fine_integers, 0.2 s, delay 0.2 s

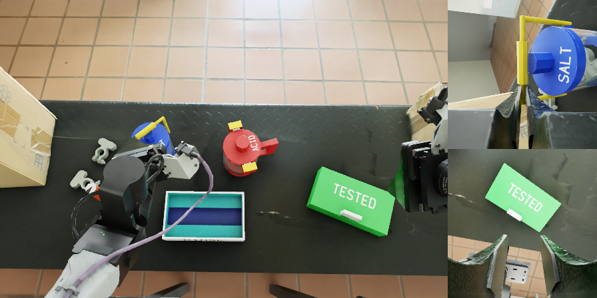R 233 -269 235, 52 10 -85, 20 -98 0, 40. L 342 220 138, 92 2 -39, -37 -32 -87, 6. Camera 102 30 702, 38 1 -93, 1 -100 0
23252,-26879,23496,-29584,-3025,-8412,3995,34246,21967,13841,-17852,12613,-11653,597

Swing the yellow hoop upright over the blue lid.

23252,-26880,23493,-29586,-3027,-8413,8698,34224,21903,13694,-17896,12676,-11702,4042
